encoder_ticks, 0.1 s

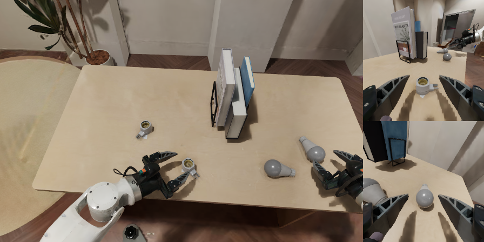R joints -51 -26 24 -66 55 -9 16, 575 -381 81, 83 32 -46, 47 -85 25, 73. L joints 90 -55 -66 -94 -26 3 -24, 470 78 78, 67 -70 -26, -72 -69 0, 66. Camera 175 23 770, 55 10 -83, 17 -99 0
1467,1755,2324,1292,2676,1947,2230,73,3068,1420,1299,977,1747,2082,1776,66

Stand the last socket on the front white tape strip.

1467,1756,2326,1290,2678,1946,2227,74,3069,1420,1297,976,1746,2080,1777,66
